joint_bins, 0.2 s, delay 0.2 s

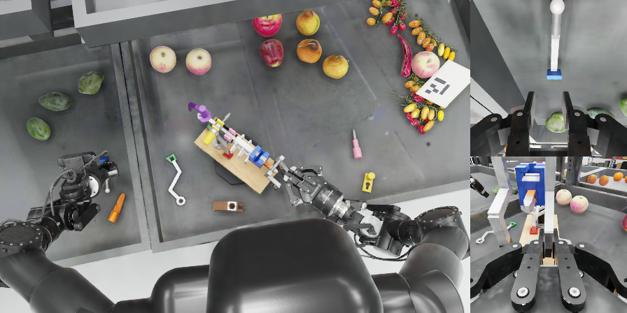R joints 25 -24 -13 59 50 57 14, 313 -122 179, 67 71 -21, 73 -69 1, 11. L joints -43 36 10 -56 69 2 9, 397 395 89, 54 1 -84, -5 100 -2, 33. Camera 95 30 1314, 23 -2 -97, -9 -100 0

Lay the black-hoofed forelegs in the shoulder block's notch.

127 127 130 129 127 127 127 0 128 128 128 128 128 128 128 100
